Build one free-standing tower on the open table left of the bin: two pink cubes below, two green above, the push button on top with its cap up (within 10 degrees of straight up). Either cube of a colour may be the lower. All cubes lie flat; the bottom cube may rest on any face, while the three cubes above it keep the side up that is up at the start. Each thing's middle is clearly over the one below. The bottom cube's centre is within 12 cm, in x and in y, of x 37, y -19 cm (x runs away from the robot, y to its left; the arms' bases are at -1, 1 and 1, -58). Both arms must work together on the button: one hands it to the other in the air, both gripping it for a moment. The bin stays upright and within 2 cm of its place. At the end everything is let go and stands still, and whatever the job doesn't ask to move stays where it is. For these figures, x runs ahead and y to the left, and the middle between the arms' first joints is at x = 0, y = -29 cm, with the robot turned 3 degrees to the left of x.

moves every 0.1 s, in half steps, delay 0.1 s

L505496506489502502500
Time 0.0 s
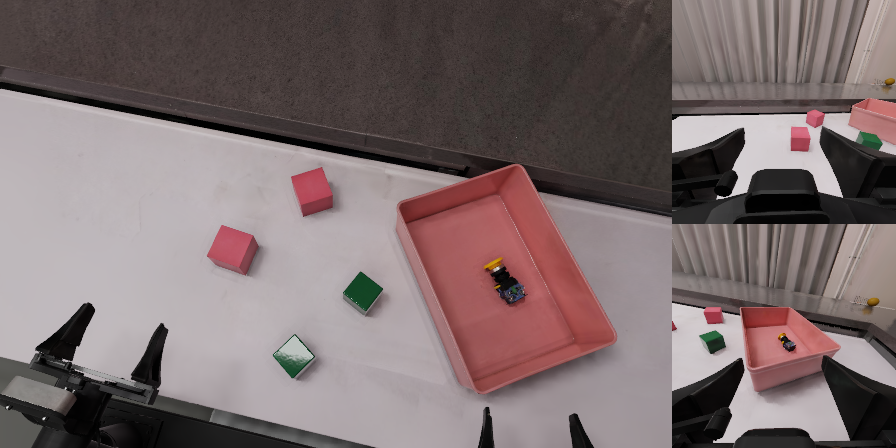C570 R564652239508521597599486495100 L430645269525511596597501475100

L509494511478504504500
L522488525463504508500
L531478536451508510500
L542484552444508514500
L548492563438508515500
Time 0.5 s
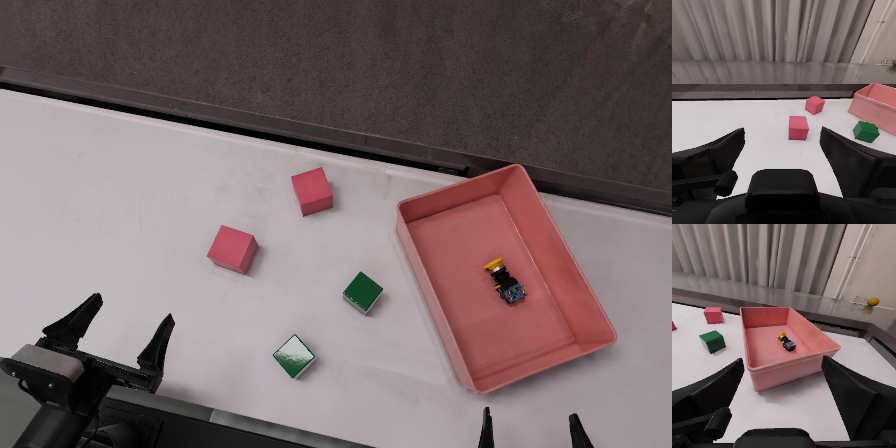C570 R564652239508521597599486495100 L433645273526536590596500473100

L554512572435508516494
L558526578436506518494
L563548577437506519495
L565562575436506521500
L555570564443504521500
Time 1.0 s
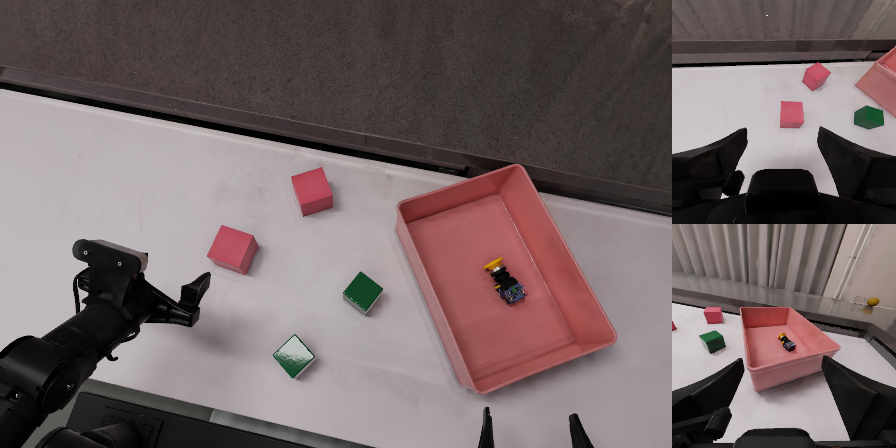C570 R564652239508521597599486495100 L444652288521576561595498469093

L550572550449504520500
L537554531462504515500
L526538516472502512500
L513510502485502507500
L507492493493502503500
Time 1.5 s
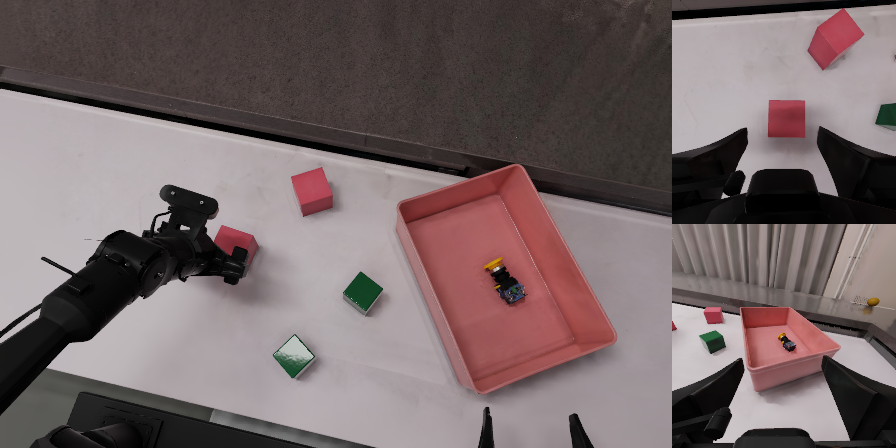C570 R564652239508521597599486495100 L452668299512593534595500468093

L501482488
L501478488
L499478487
L499480487
L501482488
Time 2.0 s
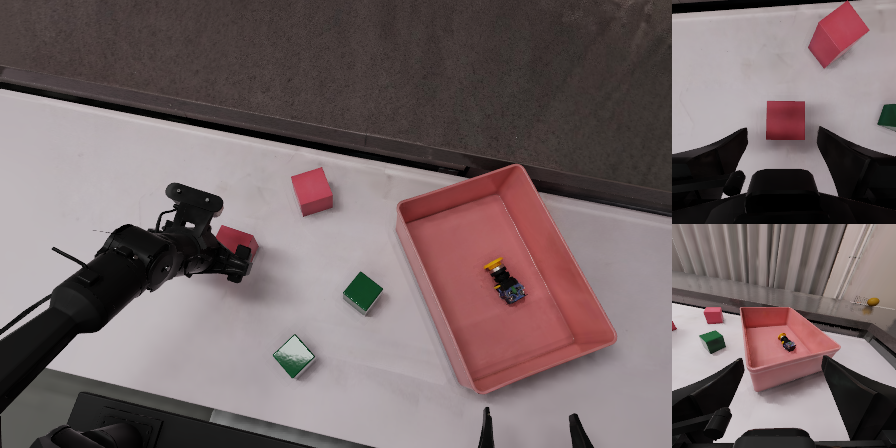C570 R564652239508521597599486495100 L453668299511594532595500468093

L500484493
L501490496
L501494498
hold
hold
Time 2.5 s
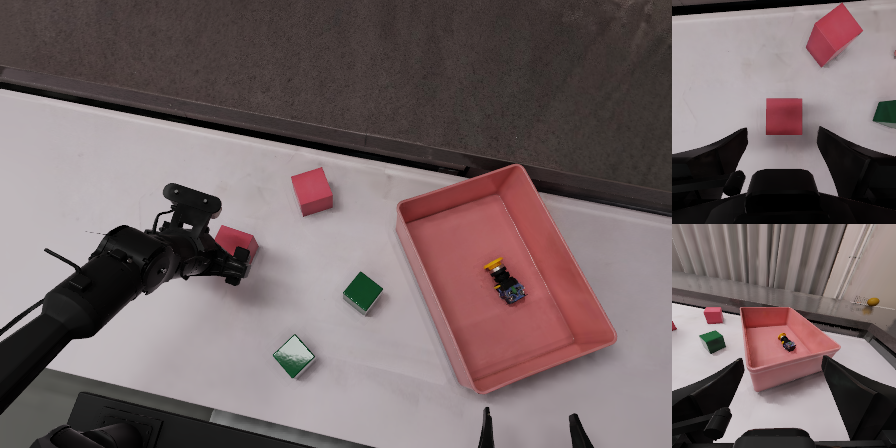C570 R564652239508521597599486495100 L453666298511594532594500467093

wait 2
L504522505
L508542513
L511568522500498500495
L513588526500498500495
L510582524
L508566520
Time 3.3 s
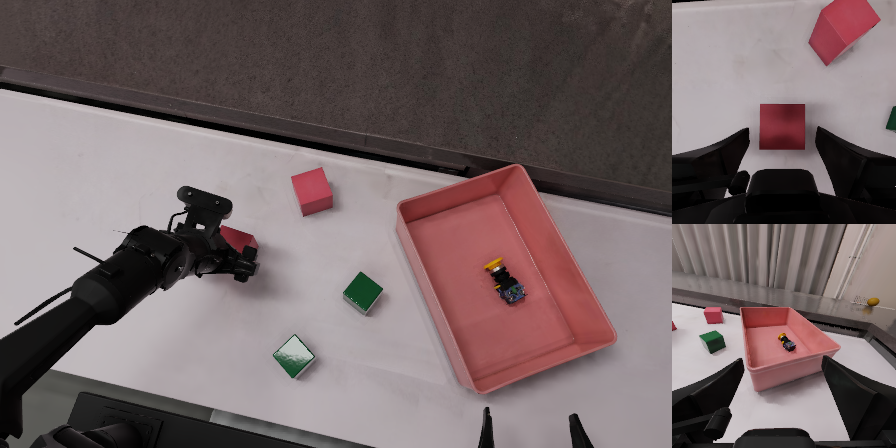C570 R564652239508521597599486495100 L455676301511594532594500467088

L504540512
L501522506
L499512502
L498508499
L497508498
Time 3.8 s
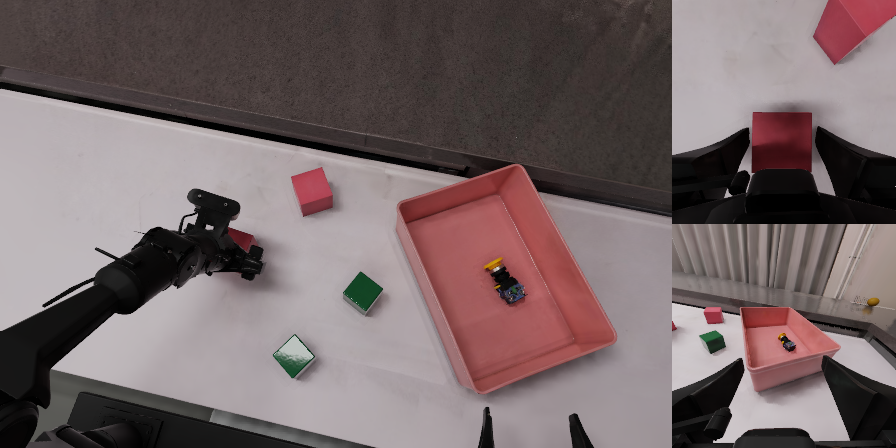C570 R564652239508521597599486495100 L456681303511594532595500467088

L498508499
L498506499500500500460
L500502500500500500460
L500500500500500500468
L500500500500500500482
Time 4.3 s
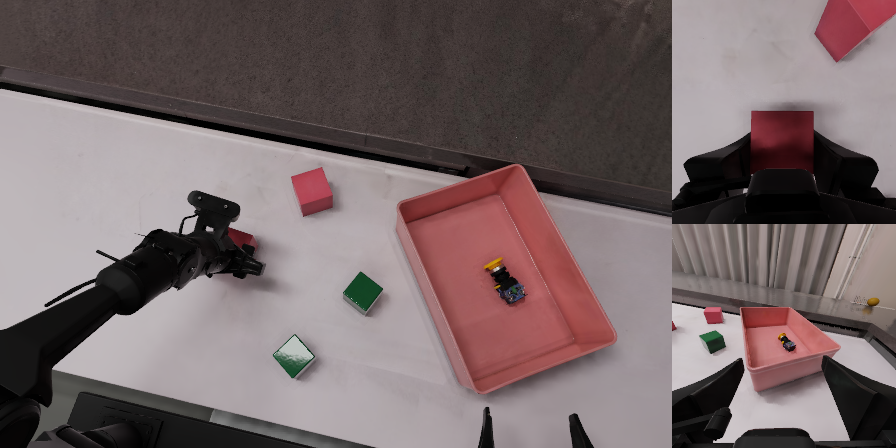C570 R564652239508521597599486495100 L455682303511594532595500467059

L500500500500500500482
L500500500500500500482
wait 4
L500486500500508500490
L500474500500516500490
L507452500499532502490
L514434500500542500490
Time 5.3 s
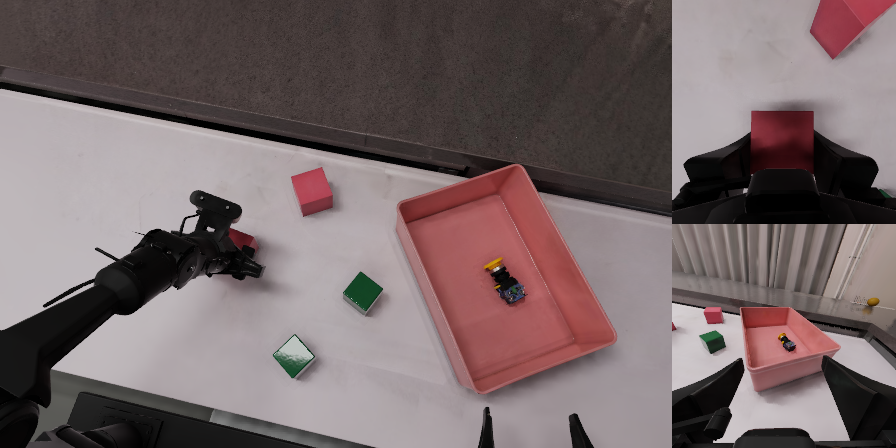C570 R564652239508521597599486495100 L456681303512594531592501462059

L537444499500552500490
L557462499500556500490
L554492496501552498490
L544516497498546499490
L526526494498534499490
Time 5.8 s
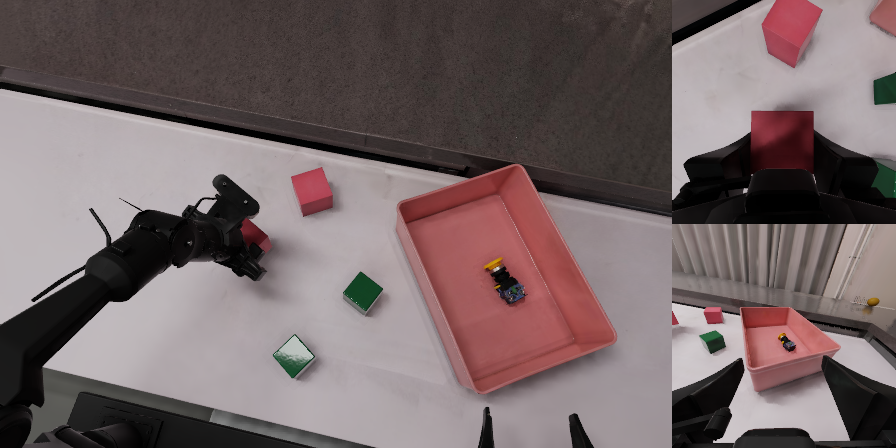C570 R564652239508521597599486495100 L463675304522594526574502432059

L518520498500526497490
L512508501501514496490
L509500501501506496490
L504496501
L503496500
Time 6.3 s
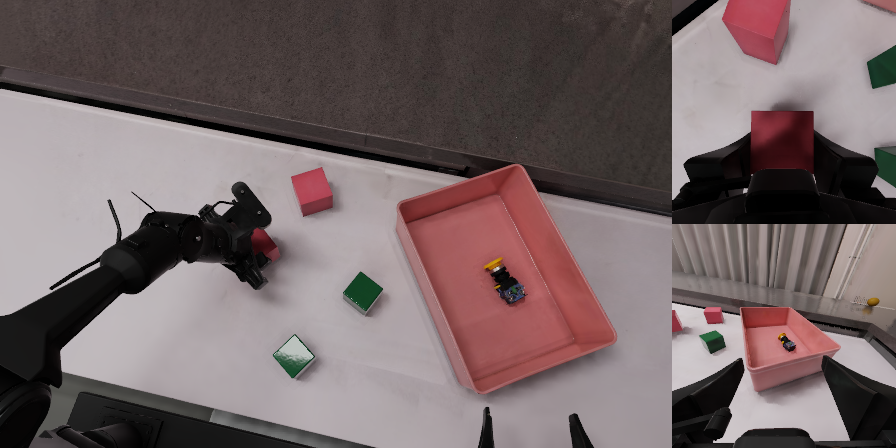C570 R564652239508521597599486495100 L466679303525594522562502422059

L503496500
L503496500
L503496500
L501496498
hold
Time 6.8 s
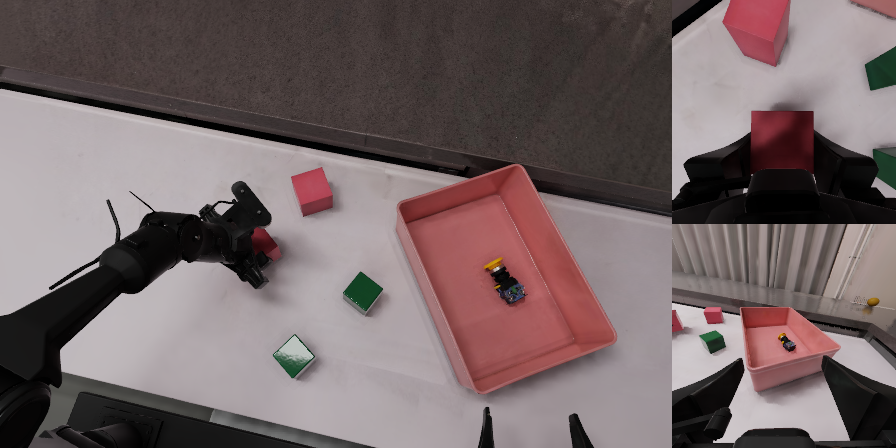C570 R564652239508521597599486495100 L466679303526594522563501422059

hold
L498508499
L498518499
L498524499
L500526500
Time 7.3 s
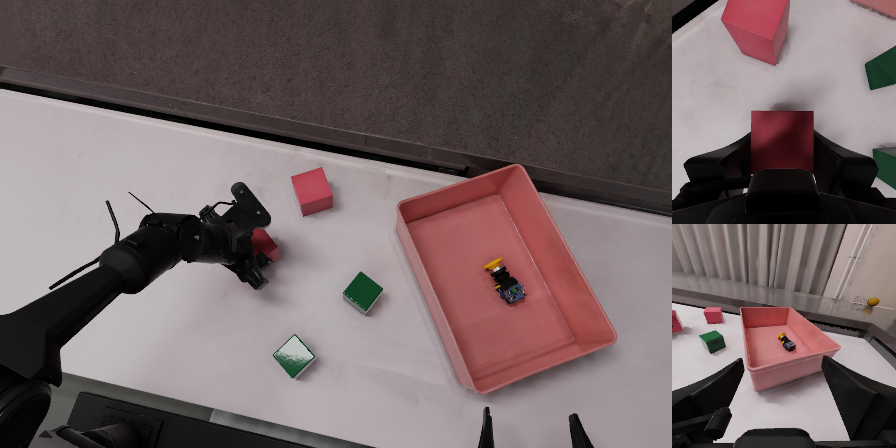C570 R564652239508521597599486495100 L466680303527594522563500422059

L499518502
L499510502
L499506502
L499504502
L500504500
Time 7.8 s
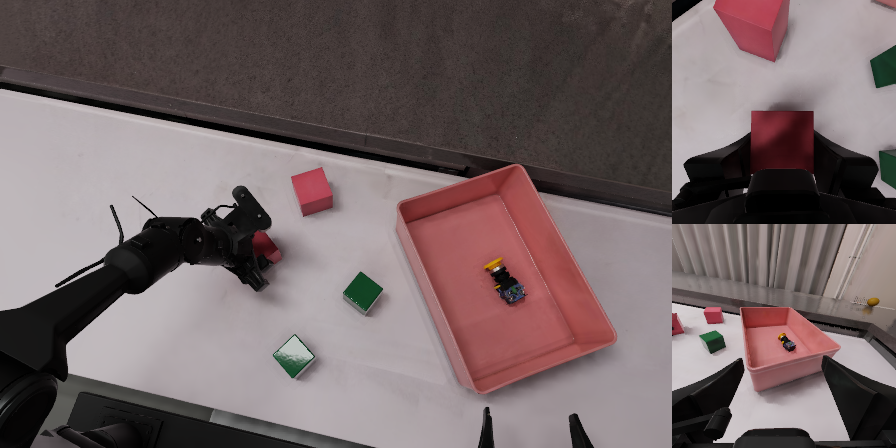C570 R564652239508521597599486495100 L466682303527594522563500422059

L500504500
L500502500500500500526
L500502500500500500526
L500502500500500500518
hold
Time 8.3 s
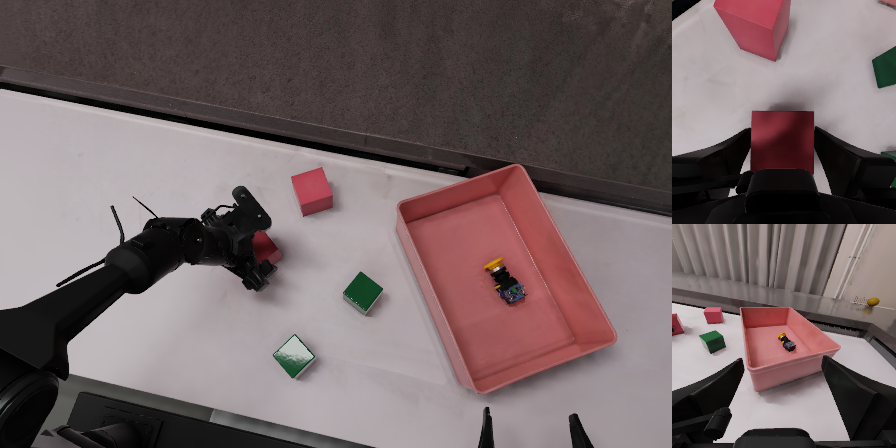C570 R564652239508521597599486495100 L466683303527594522563500422083

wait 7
L495478494
L488456489
L487416491500502500500
L488386496499506502500
L518390537499518502500
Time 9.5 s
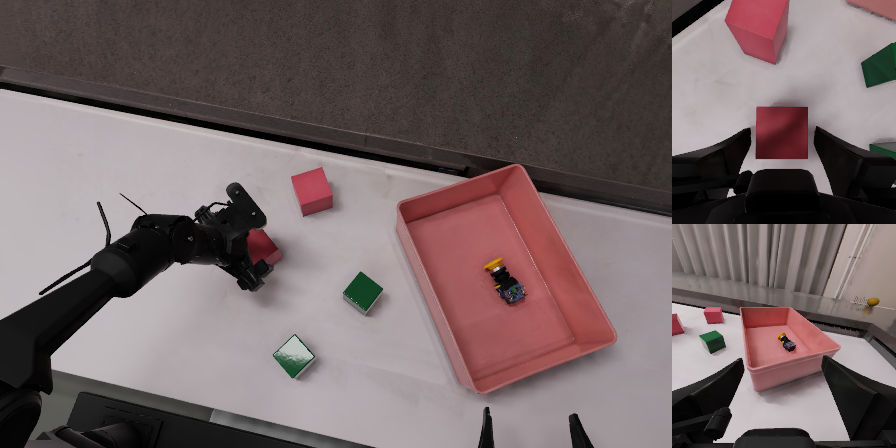C570 R564652239508521597599486495100 L465675302527594522562500421084

L547408572500526503500
L568448594500532503500
L576482600498536503500
L568504587498534503506
L564508572499530502506
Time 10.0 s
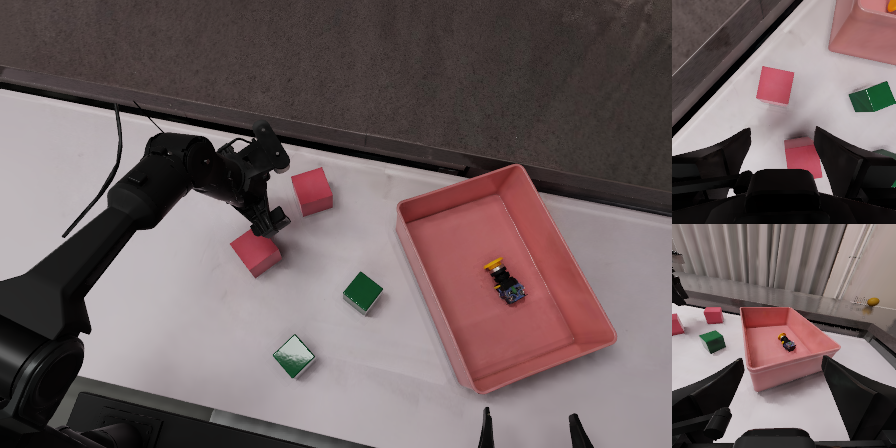C570 R564652239508521597599486495100 L476664321531594517547501412085

L550502547500524500500
L540492530501518498500
L526482511501512498500
L517474500501506498500
L512470494
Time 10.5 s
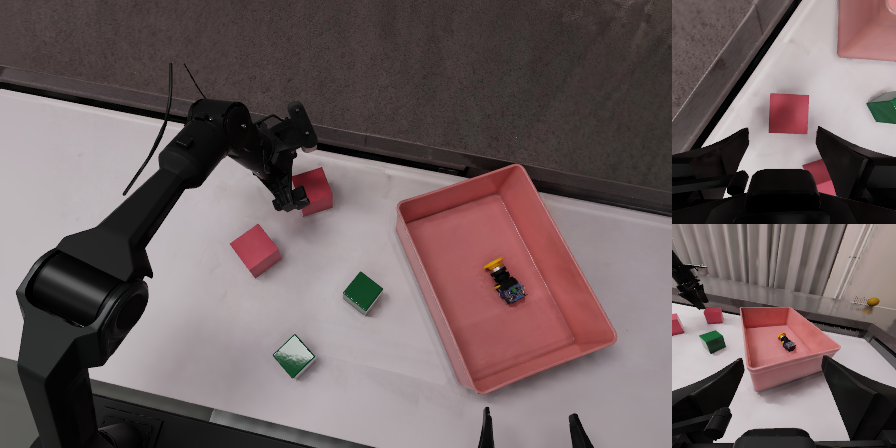C570 R564652239508521597599486495100 L483669332531594512536500407089

L509468491
L509470491
L507470493
L506472495
L505474496
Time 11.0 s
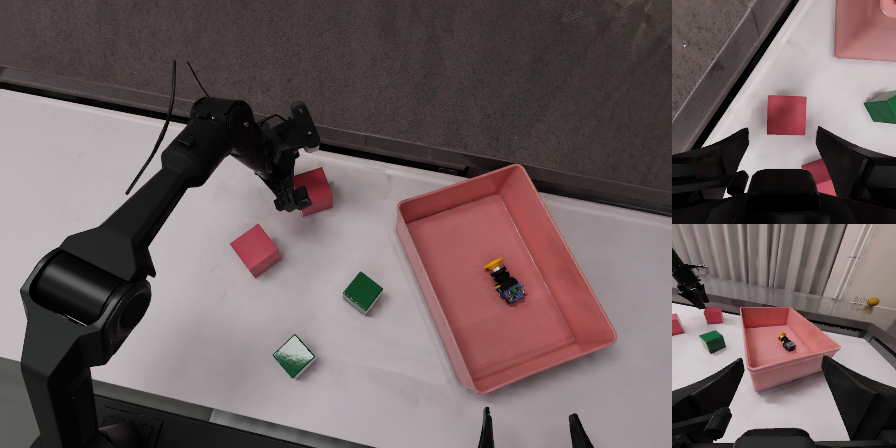C570 R564652239508521597599486495100 L484668331531594511535499406089

L504482498
L501492498
hold
hold
hold
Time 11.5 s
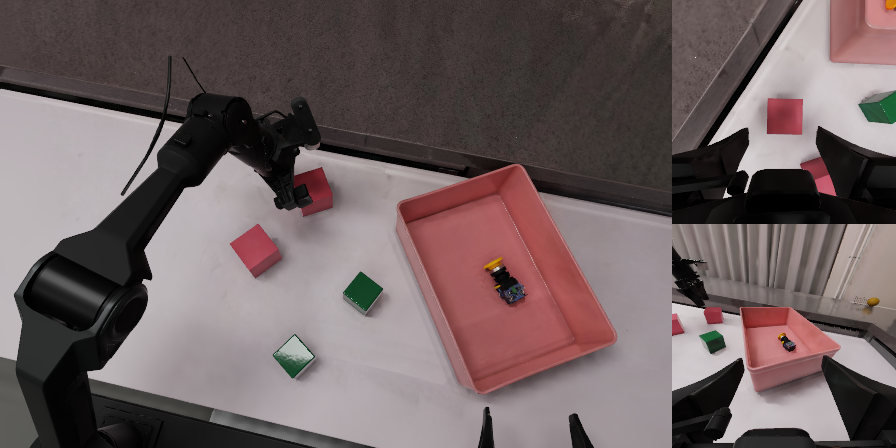C570 R564652239508521597599486495100 L484665331532594512534500406089

hold
L506524502500502500500
L513546502
L524572507
L532594510
L529590511
L525574510
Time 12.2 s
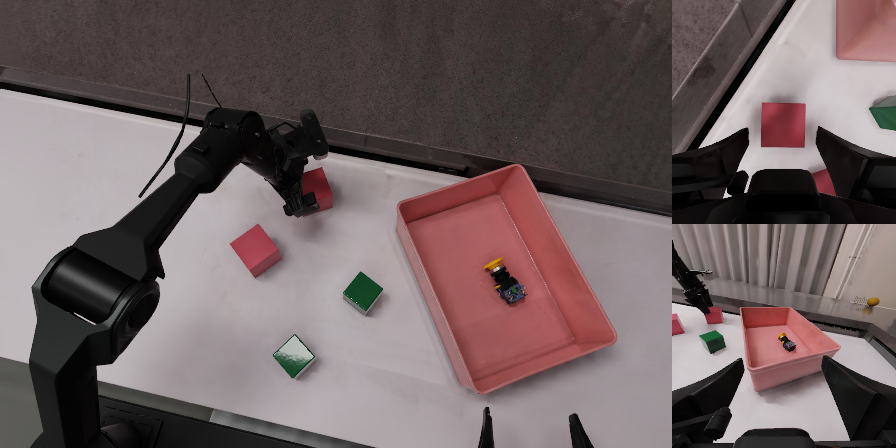C570 R564652239508521597599486495100 L488675331532594511534500406089

L514544508
L507524507
L504512505
L502510504
L502510504
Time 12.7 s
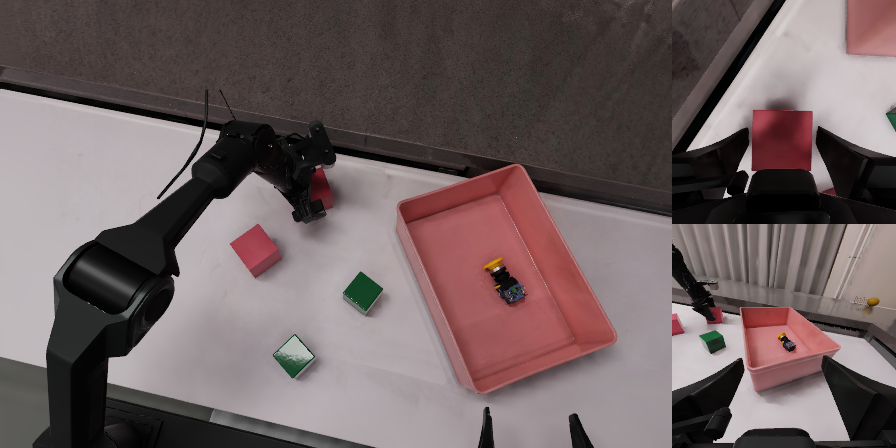C570 R564652239508521597599486495100 L490681331532594511534500406089

L502510504
L500508503503502500460
L500506503501502498460
L500504500500502500466
L500502500500500500482
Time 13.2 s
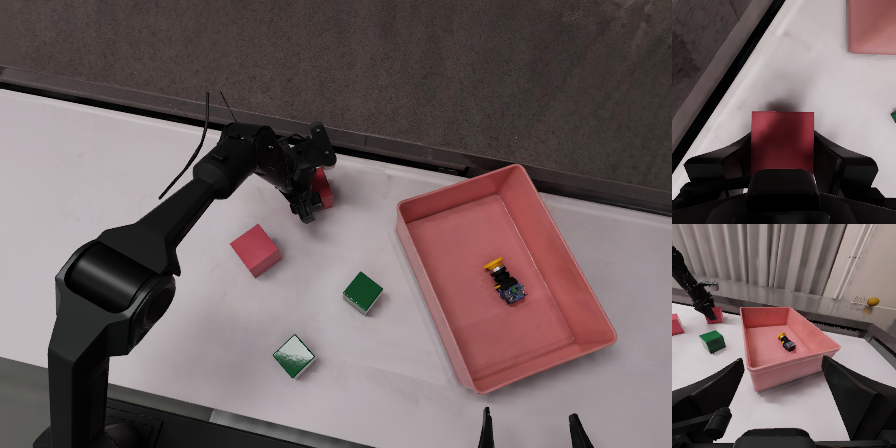C570 R564652239508521597599486495100 L490682332532594512533501406059

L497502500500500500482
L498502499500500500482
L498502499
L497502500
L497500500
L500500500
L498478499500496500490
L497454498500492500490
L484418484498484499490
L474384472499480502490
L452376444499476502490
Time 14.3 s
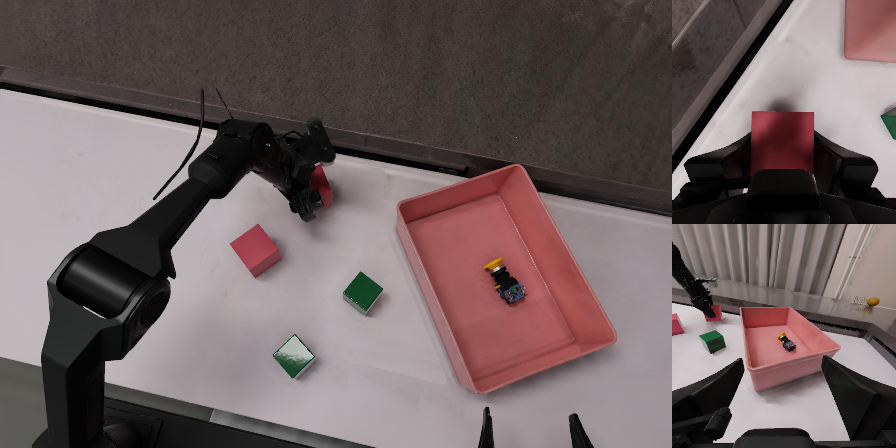C570 R564652239508521597599486495100 L489677331532594513538500407059

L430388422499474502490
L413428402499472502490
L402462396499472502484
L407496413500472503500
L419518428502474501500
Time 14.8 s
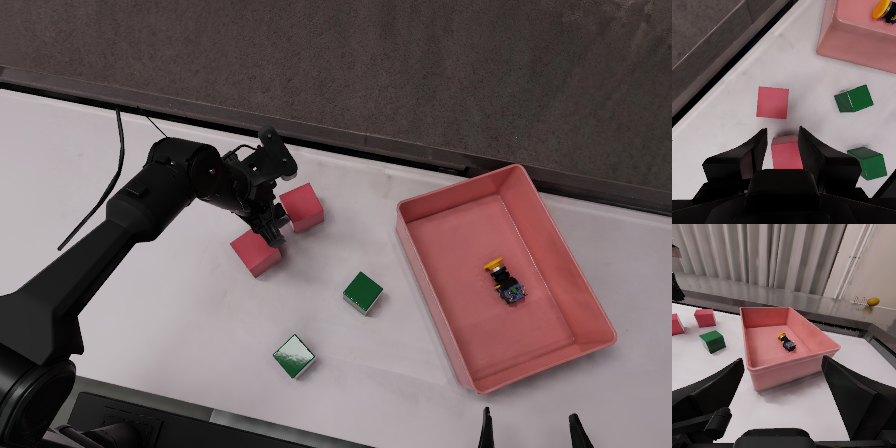C570 R564652239508521597599486495100 L475659311530594517552499415040

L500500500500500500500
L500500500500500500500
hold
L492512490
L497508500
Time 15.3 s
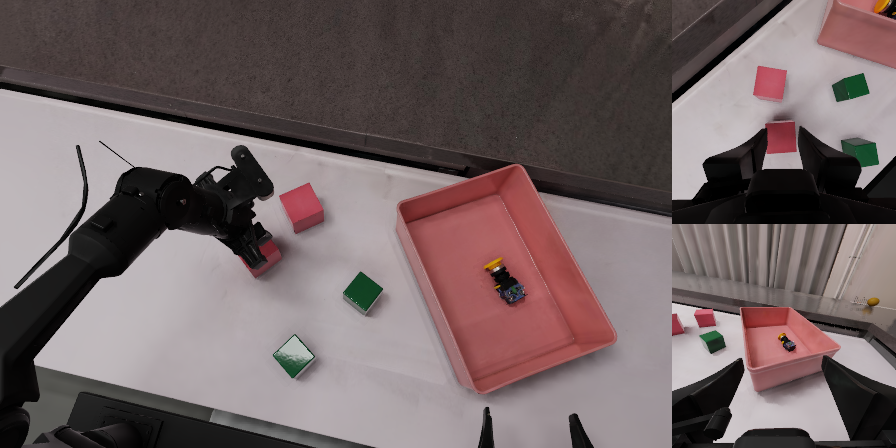C570 R564652239508521597599486495100 L470658305529594519557499418040

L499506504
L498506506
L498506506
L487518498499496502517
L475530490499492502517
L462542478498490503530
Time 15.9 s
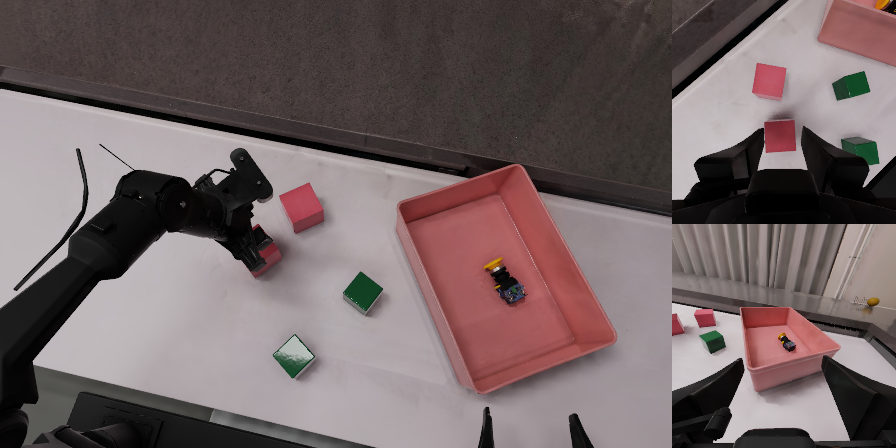C570 R564652239508521597599486495100 L469660304529594519557499418053

L454542475499488504523
L458534480500490503521
L466528486502492501512
L479516495502496501505
L491510499
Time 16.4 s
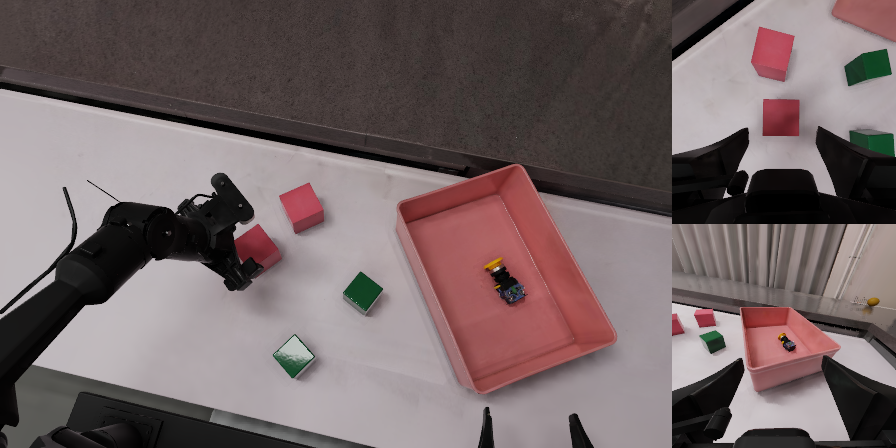C570 R564652239508521597599486495100 L462667299526594520563500422090

L494504501
L497504500
L497504500
L497504500
L497504500
L497504500
L497504500
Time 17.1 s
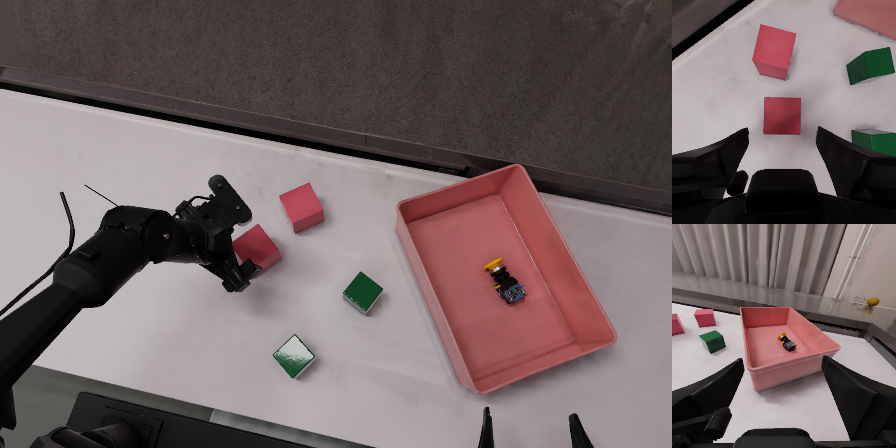C570 R564652239508521597599486495100 L461667299526594521563500422090

L497504500
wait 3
L507522505
L513542509
L521564515498502499500
L526576518
L527566514
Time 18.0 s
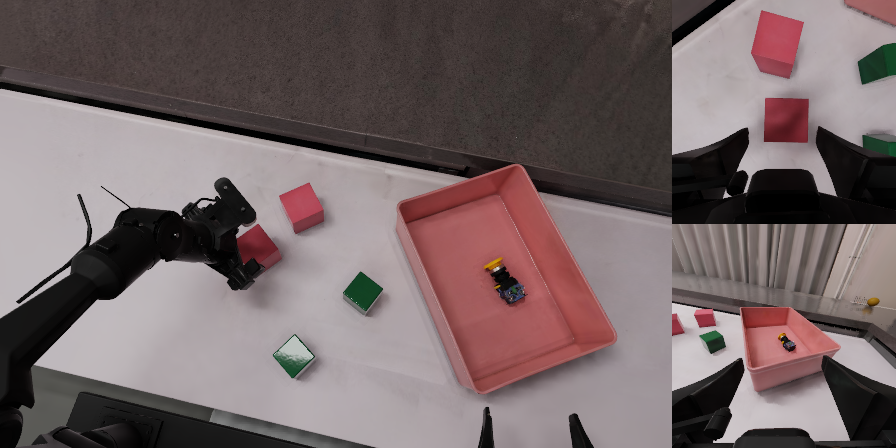C570 R564652239508521597599486495100 L462675302525595521563500423090

L524552512
L517528504
L512510501
L507500497
L508496496
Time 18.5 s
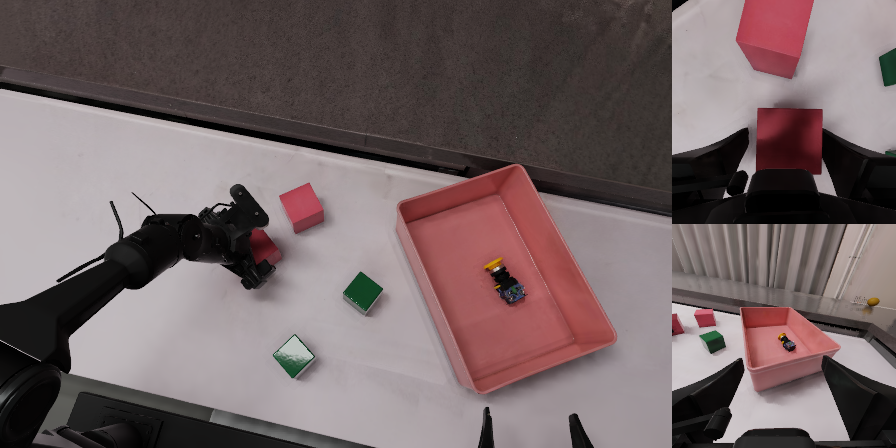C570 R564652239508521597599486495100 L464683304526594521563500423090

L508498496
L508498496
L505498496501502498460
L502498497501500498460
L501496498500500500466
L500496500500500500482
